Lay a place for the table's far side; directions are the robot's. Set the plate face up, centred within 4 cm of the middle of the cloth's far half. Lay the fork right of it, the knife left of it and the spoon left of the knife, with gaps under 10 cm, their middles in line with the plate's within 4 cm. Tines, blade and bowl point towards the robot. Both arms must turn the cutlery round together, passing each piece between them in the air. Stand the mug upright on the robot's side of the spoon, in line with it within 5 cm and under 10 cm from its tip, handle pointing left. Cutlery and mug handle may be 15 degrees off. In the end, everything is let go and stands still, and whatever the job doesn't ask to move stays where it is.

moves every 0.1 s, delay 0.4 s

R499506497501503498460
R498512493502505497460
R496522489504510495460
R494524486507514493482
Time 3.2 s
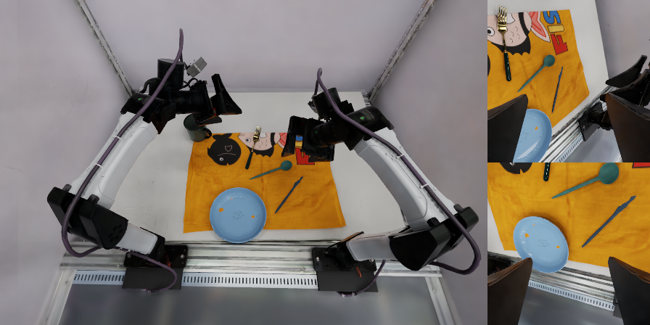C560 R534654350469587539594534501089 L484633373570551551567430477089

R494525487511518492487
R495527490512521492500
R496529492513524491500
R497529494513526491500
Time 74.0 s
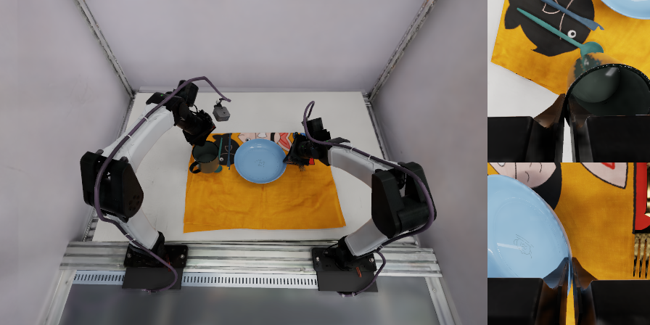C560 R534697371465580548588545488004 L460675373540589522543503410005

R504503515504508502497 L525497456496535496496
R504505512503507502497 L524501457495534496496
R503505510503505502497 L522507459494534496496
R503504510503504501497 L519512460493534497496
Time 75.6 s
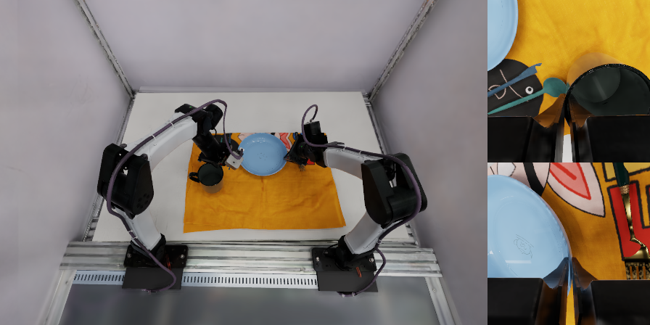C560 R536704378472578556585547476004 L473687356541590483454504411005

R502501506502502501497 L509507480491504497496
R502501506502502501497 L509508481491504497496
R502500507502502501497 L508506480491504497496
R502499507502502501497 L508504480491504497496
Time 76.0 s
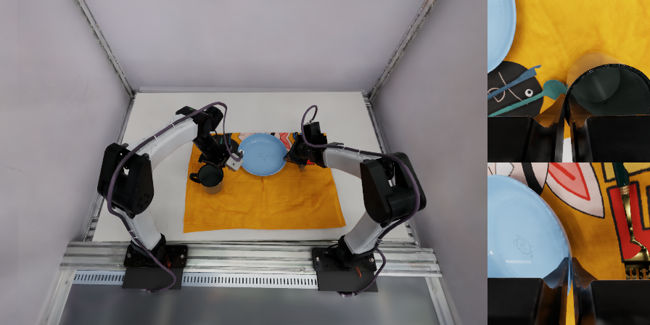C560 R536705378472578556585547476004 L473689356541590483453505412005

R502498507502502501497 L508501480492503497496
R502498507502502501497 L508500481492503497496
R502498507502502501497 L508500480492503497496
R502498506502502501497 L508498480491503498496
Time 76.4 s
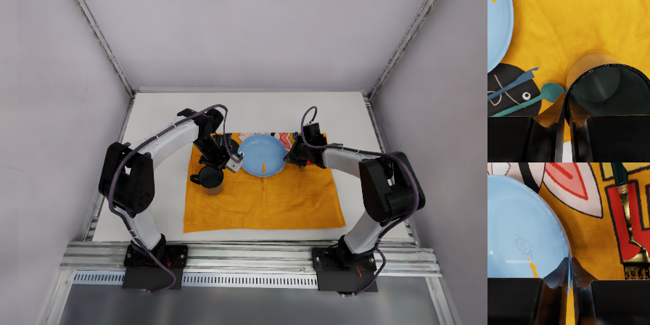C560 R536706378472578556585547476004 L473692356541590483453504412005

R501498504 L507498481492503498496
R500498503 L504499484493502499496
R500498501 L501499489495501500496
L499499495497500500496
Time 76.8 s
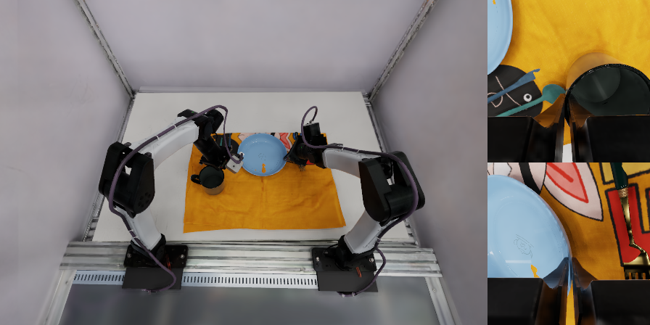C560 R537706379472578557585547476004 L474692355542589482452505412005

L499500498
L499500500
L499499502
L500499502
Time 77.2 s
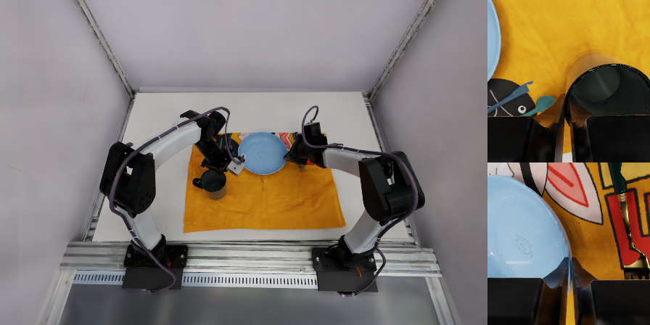C560 R537706379473577558584548476004 L476692351543587476450500413005

L500499502
L500499502
L500499502
L500499502
L500499502
L500499502
L500499502
L500499502
L500499502
L500499502
L500499502
L500499502
L500501502
L500504502
R500500500500500500527 L500504502
R500500500500500500527 L500504502
R500500500500500500523 L500503501
L500503500
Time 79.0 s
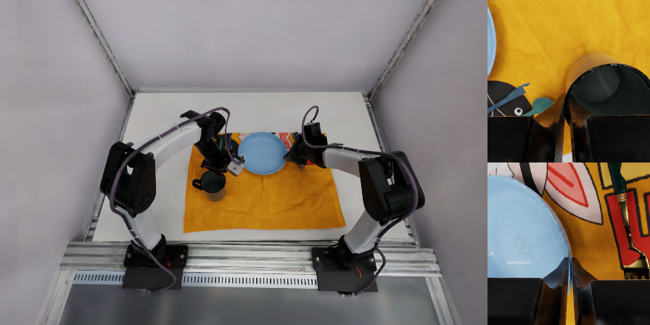C560 R537706379473577558584548476004 L476692350543587475450499413005

L500503500
L499503499
L499503499
L498503498
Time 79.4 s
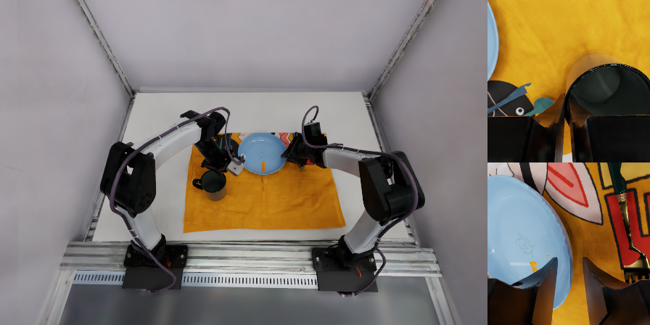C560 R537706380473577558584548476030 L476692351543587476450500413005

L498503498
R500491500 L498503498499500501526
R500482500 L499502498499500501526
R501476500500500500516 L499502499499500501522
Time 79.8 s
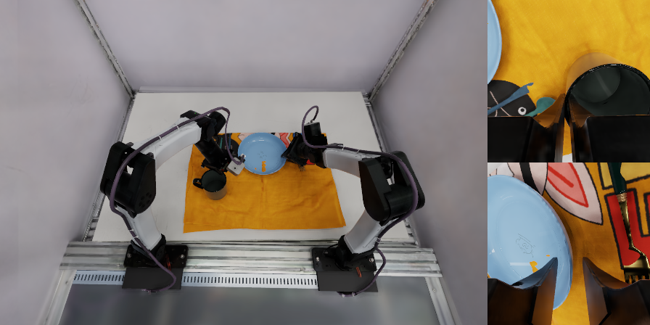C560 R537706380473577558584548476030 L476692351544587476450501413005

R502473501500500500516 L499502499
R503475502500500500512 L499490499499500501516
R505479501 L499478499499500501516
R508481498 L499470500500500501511
